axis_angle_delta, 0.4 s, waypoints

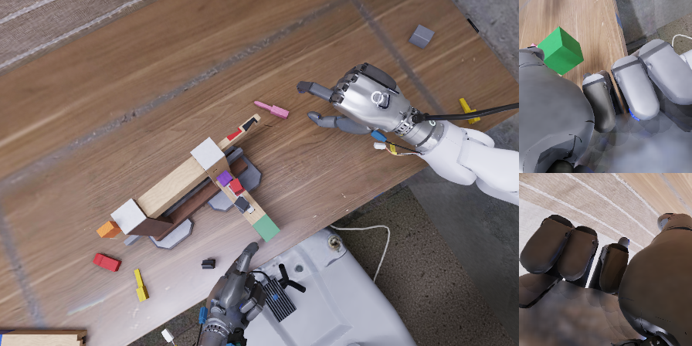R 558 -217 184, 63 46 -62, -69 -1 -72, 43, tips -25 -137 238, -22 -185 237, -4 -138 138, 19 -142 130, 32 -145 124. L 379 15 99, 28 -96 -4, -7 2 -100, 59, tips -55 134 231, -53 202 232, -18 138 131, 4 142 127, 22 144 123. Camera 386 2 768, 18 -11 -98, -54 -84 0

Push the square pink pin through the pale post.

right position: 2.2 -6.6 0.5; rotation: 0.60 0.44 -0.66 29.2; gripper: 4.5; thumb: 0.0 0.0 0.0; index: 0.0 0.0 0.0
left position: -0.1 -0.1 0.0; rotation: -0.25 0.47 -0.84 0.3; gripper: 6.2; index: 0.0 0.0 0.0; little: 0.0 0.0 0.0
